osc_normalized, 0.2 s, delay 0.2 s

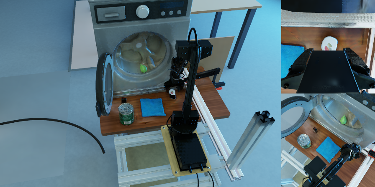R 254 -35 62, 16 0 -99, 4 -100 1, 50. Camera -459 236 806, 69 -11 -72, -16 -99 0

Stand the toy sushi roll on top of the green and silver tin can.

[-0.001, 0.001, -0.002, 0.000, 0.000, 0.000, -1.00]
